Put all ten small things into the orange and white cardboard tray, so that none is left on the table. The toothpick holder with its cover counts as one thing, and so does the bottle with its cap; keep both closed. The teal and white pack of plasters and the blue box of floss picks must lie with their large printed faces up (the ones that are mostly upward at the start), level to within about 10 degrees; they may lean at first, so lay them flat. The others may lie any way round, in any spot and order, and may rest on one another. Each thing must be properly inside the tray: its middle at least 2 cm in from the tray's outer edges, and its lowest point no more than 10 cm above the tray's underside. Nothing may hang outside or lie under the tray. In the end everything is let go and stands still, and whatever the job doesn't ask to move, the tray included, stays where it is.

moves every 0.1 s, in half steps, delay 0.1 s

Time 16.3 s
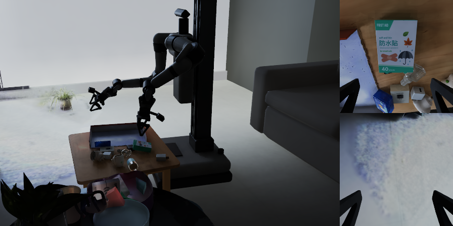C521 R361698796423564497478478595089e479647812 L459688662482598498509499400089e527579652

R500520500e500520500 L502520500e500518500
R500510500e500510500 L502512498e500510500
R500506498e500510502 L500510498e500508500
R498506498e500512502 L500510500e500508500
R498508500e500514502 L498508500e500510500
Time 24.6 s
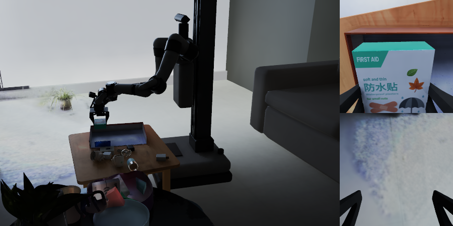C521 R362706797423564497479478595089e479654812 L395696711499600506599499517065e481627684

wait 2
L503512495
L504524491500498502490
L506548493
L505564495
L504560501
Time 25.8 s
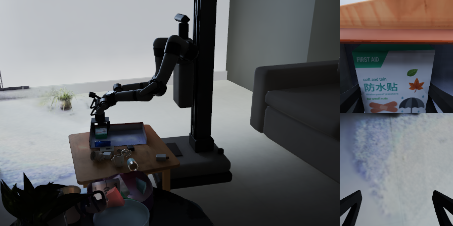C521 R362706797423564497479478595089e479654812 L396711710499600507598500518067e481632689

L500502500500502500513
hold
hold
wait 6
L500484498
L500466498498502500500
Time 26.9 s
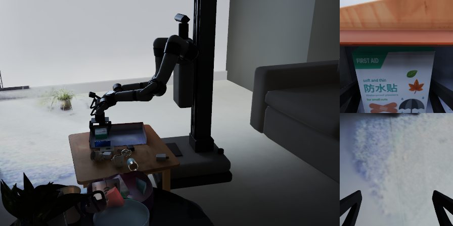C521 R362706797423564497479478595089e479654812 L396711710499600507598500518081e481631689

L505428489491520502500
L502394480487536505500
L503388458476554505500
L508402444471566502500
L515436444468572497495e503410451
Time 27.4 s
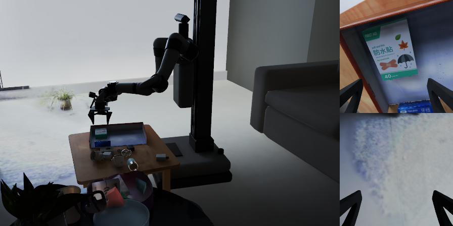C521 R362706797423564497479478595089e479654812 L397691705497600495599502486081e483621678

L513460443466570496495e497416467
L508478446467570493500
L505486442465568490500
L508496446465568484500
L509498451466568480500
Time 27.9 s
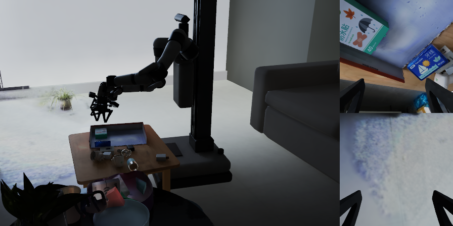C521 R362706797423564497479478595089e479654812 L401684693494595469569482430076e482605672

L506494456466566478500
L504492466468564476500
L502512464476550478500e473486527
L503530460482536482500e478500526
L505554458488520489500
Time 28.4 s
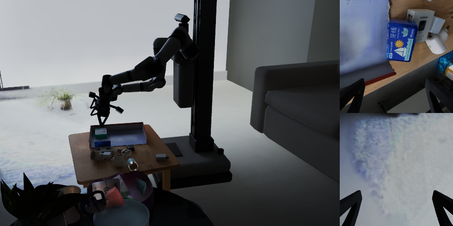C521 R362706797423564497479478595089e479654812 L403685680490585448519450415076e477600676

L505574460497508497500
L510570474
L510550484
L500522502
L492504506
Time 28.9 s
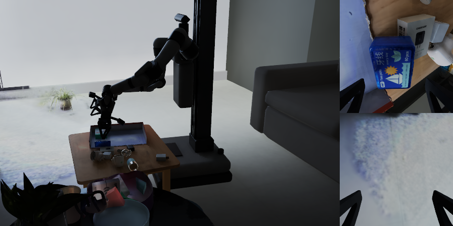C521 R362706797423564497479478595089e479654812 L405699670490583445511446417076e476606679

L494500507
L495500505
L497500503
L497500503
L497502503
L497502503
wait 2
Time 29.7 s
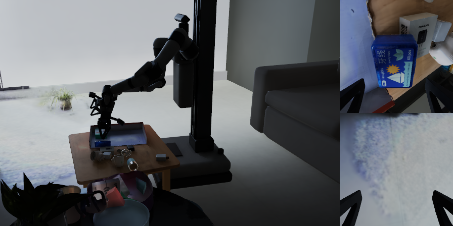C521 R362706797423564497479478595089e479654812 L405699671490583446512447416076e475606680

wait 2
L497510495
L494520488
L500530482
L509542479
L512538484
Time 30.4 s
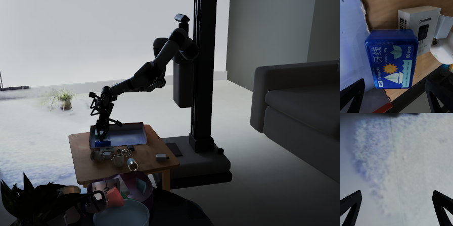C521 R362706797423564497479478595089e479654812 L403703668488583445512447416076e474608682

L508524490
L503514497500498498462
L501510496500498498462
L503510497500500498477
L505510497498500500483
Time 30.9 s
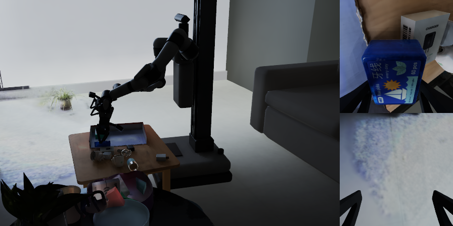C521 R362706797423564497479478595089e479654812 L403706666489583446513447416056e473610683

L507508497498500498483
L509508498500500498483
L509500498
L509494498
L507470495
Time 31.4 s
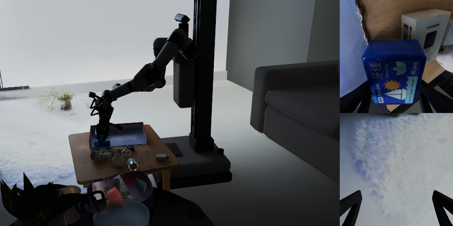C521 R362706797423564497479478595089e479654812 L404706667489584446513447416056e474609683

L505448495
L498444491
L497450487
L502476490
L504492493
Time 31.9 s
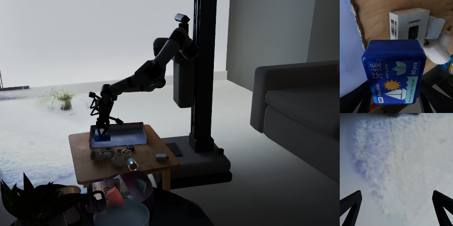C521 R362706797423564497479478595089e479654812 L404696667489584447513448416056e476604679

L504498493
L504498493
L503498495
L503498495
hold
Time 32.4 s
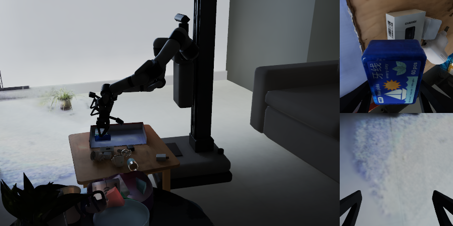C521 R362706797423564497479478595089e479654812 L404696666490583446512447416056e476604678

hold
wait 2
L514502509504500501490
L531502515510498502490
L566502527521496505490
L595502534532496505490
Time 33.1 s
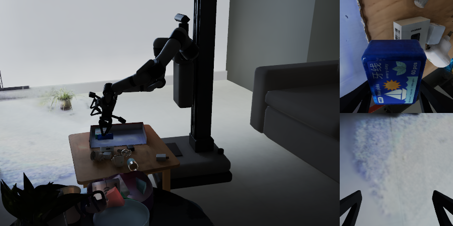C521 R362706797423564497479478595089e479654812 L410696672488588453513455412056e483601672

L620504539536496504490
L622504540539494507490
L623512546540494505490
L621518544538494502490
L595538534530494503490
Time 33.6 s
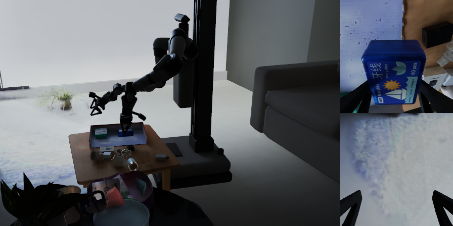C521 R362706797423564497479478595089e479654812 L437696684484597482516484402056e502593659

L570556524522496503490
L538558515514498501490
L518552510506500499490
L500536502
L493522503
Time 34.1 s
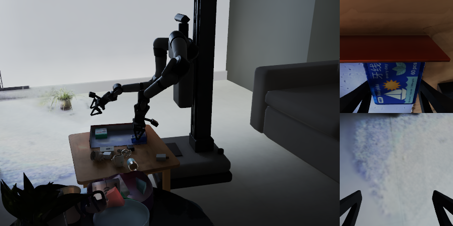C521 R362706797423564497479478595089e479654812 L450708689484599495518498402056e509596657

L493514503502500502519
L500512502502500500519
L502510500502500500515
L498506502
L498506502
